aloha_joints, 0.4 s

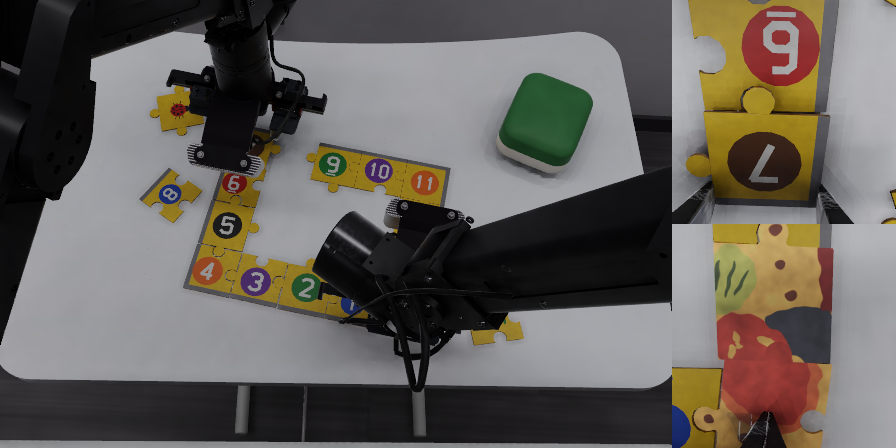R joints 57 111 47 -17 17 66, 214 -72 14, 29 -3 -96, -20 -98 -3, 0. L joints -25 144 112 -55 -2 167, 433 96 17, 1 0 -100, 21 98 0, 50. Camera -12 10 711, 42 -2 -91, 0 -100 2
[-0.443, 2.517, 1.949, -0.962, -0.028, 2.908, 0.57, 0.988, 1.939, 0.824, -0.301, 0.294, 1.145, 0.00]

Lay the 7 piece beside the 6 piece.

[-0.444, 2.525, 1.949, -0.948, -0.031, 2.901, 0.45, 0.978, 1.956, 0.806, -0.296, 0.271, 1.148, 0.00]
